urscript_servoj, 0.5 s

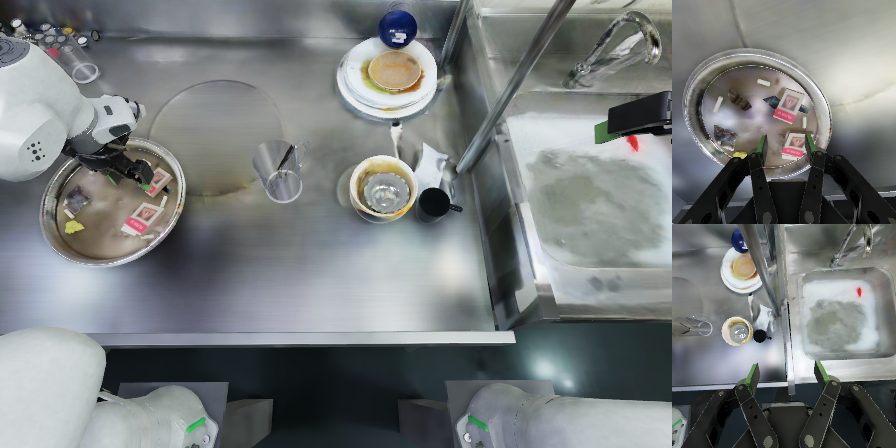R joints -3 -63 -8 -161 -4 125 -5, 343 -362 379, 47 1 -89, -2 -100 -2, 88. L joints -98 -23 118 -140 45 148 -3, 477 443 70, 8 7 -99, -23 -97 -8, 62. Camera 74 3 699, 43 -1 -90, -1 -100 0
servoj([-0.0496, -1.1078, -0.1413, -2.8084, -0.0674, 2.1770, -0.0864]) # right
rq_move(0) # right
servoj([-1.7117, -0.3964, 2.0556, -2.4428, 0.7847, 2.5855, -0.0469]) # left
rq_move(74) # left

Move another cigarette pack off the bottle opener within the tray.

servoj([-1.7534, -0.6057, 2.0782, -2.3273, 0.9514, 2.5255, 0.3216]) # left
